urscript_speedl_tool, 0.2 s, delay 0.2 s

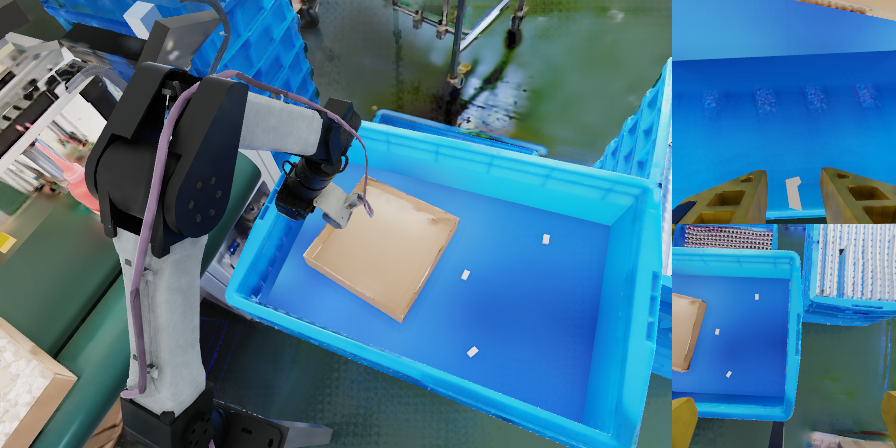R 303 246 105, 16 86 48, 95 0 -31, 94. L -181 623 386, -46 87 19, -38 0 -92, 27. Camera 744, -14 87 46, 99 16 0

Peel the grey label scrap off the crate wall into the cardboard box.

speedl(in_tool([0.000, 0.000, 0.000, 0.00, 0.00, 0.00]), a=5) # right
rq_move(0) # right
speedl(in_tool([-0.018, -0.001, 0.010, 0.00, 0.00, 0.00]), a=5) # left
rq_move(184) # left
